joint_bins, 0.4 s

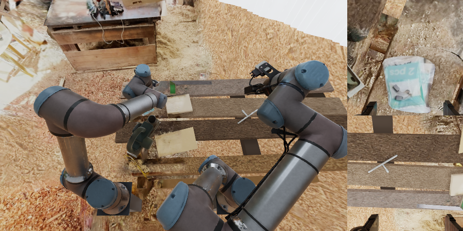R joints 46 -127 110 -95 -71 -42, 372 -359 444, 49 -2 -87, -3 100 -3, 87. L joints 62 -67 106 -129 -90 40, 569 155 58, 0 0 -100, 93 38 0, 87. Camera -94 9 1066, 49 -1 -87, -1 -100 1

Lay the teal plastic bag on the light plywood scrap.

128 128 128 128 128 128 255 128 134 131 118 128 129 137
